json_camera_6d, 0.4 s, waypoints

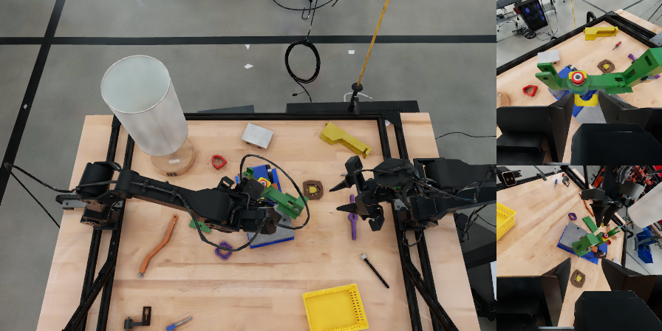R 226 84 872, -75 25 62, -41 -90 -14, 45. L 26 84 936, 40 -22 89, 80 56 -22, 35. Camera 1049, -1 -40 -92
{"right": {"position": [0.226, 0.084, 0.872], "rotation": [-0.522, 0.358, -0.774, -0.414, -0.900, -0.137], "gripper": 0.045}, "left": {"position": [0.026, 0.084, 0.936], "rotation": [0.448, -0.800, -0.399, 0.798, 0.559, -0.223], "gripper": 0.035}}

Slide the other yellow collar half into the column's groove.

{"right": {"position": [0.226, 0.084, 0.873], "rotation": [-0.522, 0.358, -0.774, -0.416, -0.899, -0.136], "gripper": 0.045}, "left": {"position": [0.026, 0.071, 0.940], "rotation": [0.394, -0.821, -0.413, 0.836, 0.507, -0.211], "gripper": 0.000}}
